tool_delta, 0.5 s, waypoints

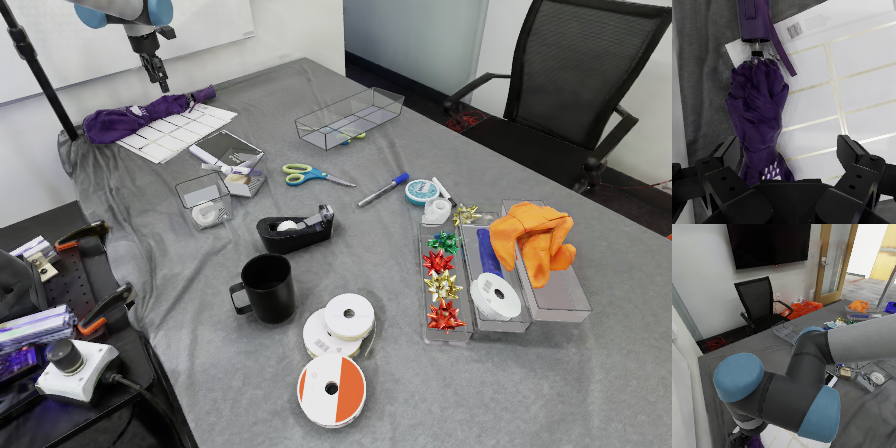R -558 496 1187, -1 100 2, 62 3 -78, 85. Camera 609, -3 68 74, 100 5 0

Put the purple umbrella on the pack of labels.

R456468504499499500501
